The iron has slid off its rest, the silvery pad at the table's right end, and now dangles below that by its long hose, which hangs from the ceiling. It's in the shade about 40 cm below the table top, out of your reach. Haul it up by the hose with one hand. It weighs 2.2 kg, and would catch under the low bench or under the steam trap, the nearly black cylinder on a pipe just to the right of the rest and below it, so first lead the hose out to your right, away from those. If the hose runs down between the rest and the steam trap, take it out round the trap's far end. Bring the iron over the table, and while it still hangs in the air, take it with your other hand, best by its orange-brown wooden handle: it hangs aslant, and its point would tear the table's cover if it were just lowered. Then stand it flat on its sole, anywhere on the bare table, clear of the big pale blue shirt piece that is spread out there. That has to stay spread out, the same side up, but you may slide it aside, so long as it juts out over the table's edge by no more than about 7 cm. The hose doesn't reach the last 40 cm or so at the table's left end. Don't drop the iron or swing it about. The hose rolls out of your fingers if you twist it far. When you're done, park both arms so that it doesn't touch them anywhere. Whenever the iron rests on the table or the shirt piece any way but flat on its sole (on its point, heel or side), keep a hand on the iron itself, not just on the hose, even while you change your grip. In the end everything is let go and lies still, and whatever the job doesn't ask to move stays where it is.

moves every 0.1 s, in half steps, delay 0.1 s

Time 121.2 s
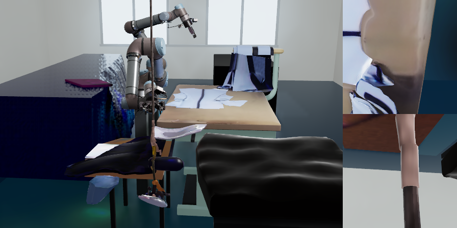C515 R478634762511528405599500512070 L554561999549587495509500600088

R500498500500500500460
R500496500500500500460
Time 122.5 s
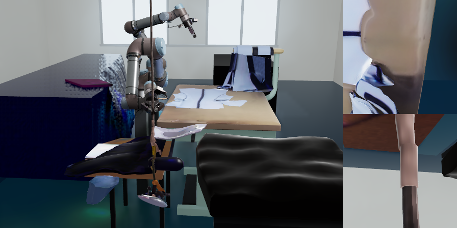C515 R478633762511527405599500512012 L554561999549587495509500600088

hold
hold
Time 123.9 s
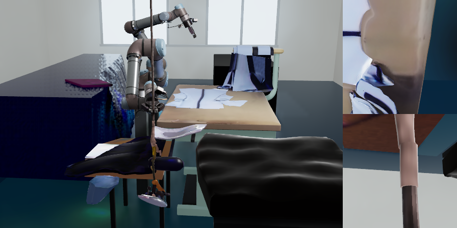C515 R479633756511528405599500512012 L554561999549587495509500600088

R514472422
R515468413
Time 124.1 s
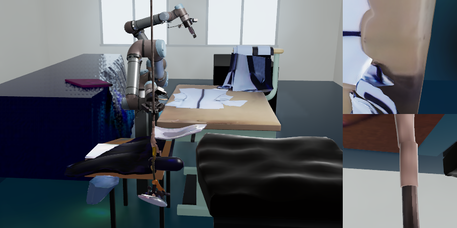C515 R480633752511529405599500512012 L554561999549587495509500600088

R515464406
R516464402
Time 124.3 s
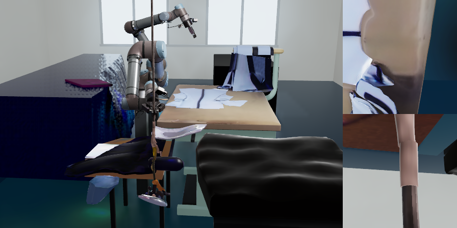C515 R481631747511529405599500512012 L554561999549587495509500600088

R517462399
R517462399
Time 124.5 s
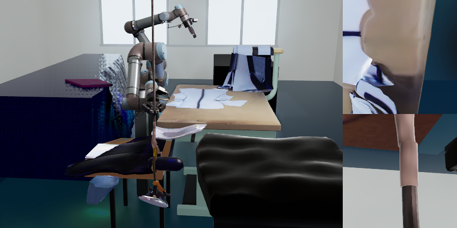C515 R482630741511529405599500512012 L554561999549587495509500600088

R516464404
R514464409
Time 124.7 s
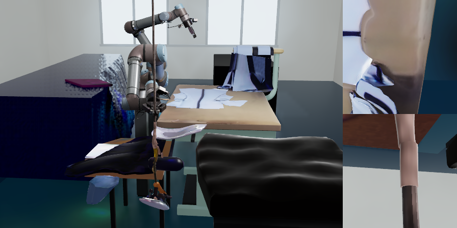C515 R483629735511529405599500512012 L554561999549587495509500600088

R513466418
R513468426
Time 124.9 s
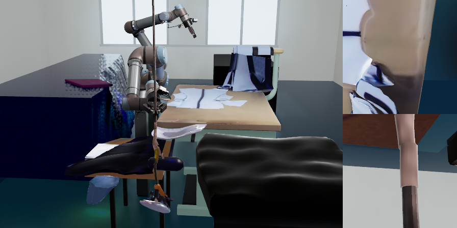C515 R483627730511529405599500512012 L554561999549587495509500600088

R510470435
R511472444
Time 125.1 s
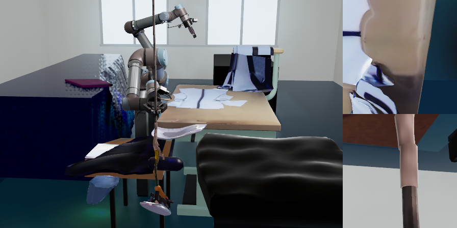C515 R484626725511529405599500512012 L554561999549587495509500600088

R508476453
R508478460
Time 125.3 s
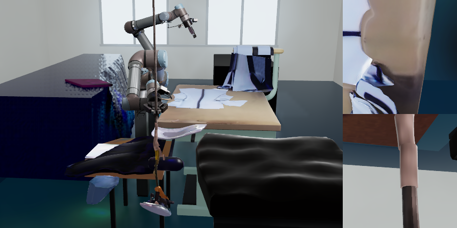C515 R485625722511529405599500512012 L554561999549587495509500600088

R505480471
R503482478
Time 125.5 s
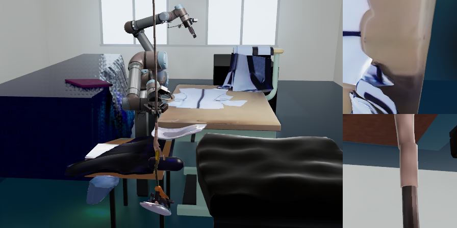C515 R485625719511529405599500512012 L554561999549587495509500600088

R502482487
R501484491
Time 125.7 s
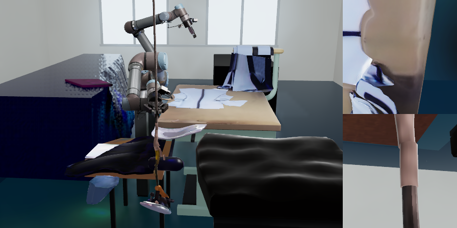C515 R486624718511529405599500512012 L554561999549587495509500600088

R501484496
R501486497
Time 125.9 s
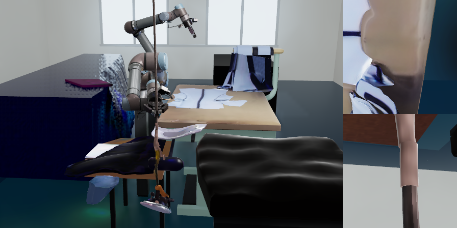C515 R486624717511529405599500512012 L554561999549587495509500600088

R499486498
R499486498
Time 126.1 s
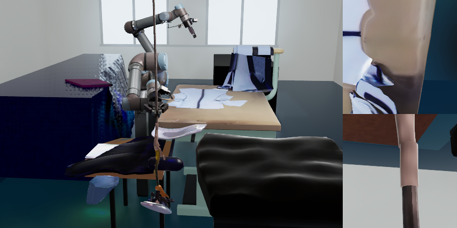C515 R486624717511529405599500512012 L554561999549587495509500600088

R499486498
R500488500
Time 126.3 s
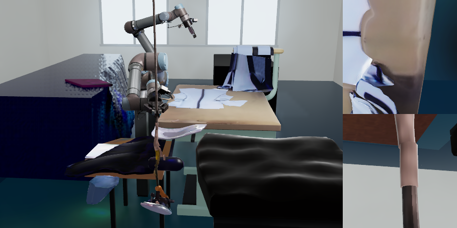C515 R486624717511528405599500512012 L554561999549587495509500600088

R500490500
R500492500
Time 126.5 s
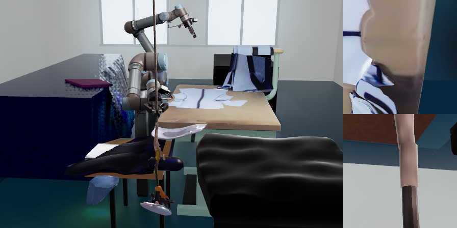C515 R486623717511528405599500512012 L554561999549587495509500600088

R500494500
R500496500
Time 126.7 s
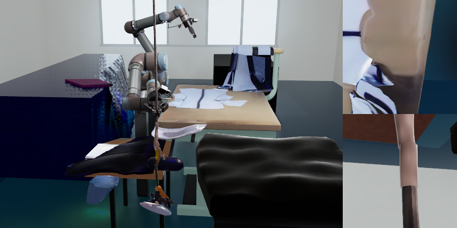C515 R486623717511528405599500512012 L554561999549587495509500600088

hold
hold
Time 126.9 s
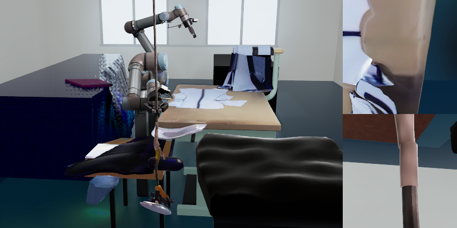C515 R486623717511528405599500512012 L554561999549587495509500600088

hold
hold
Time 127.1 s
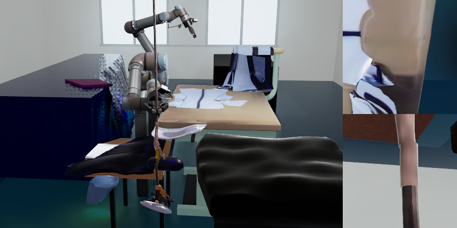C515 R486623717511528405599500512012 L554561999549587495509500600088

hold
hold
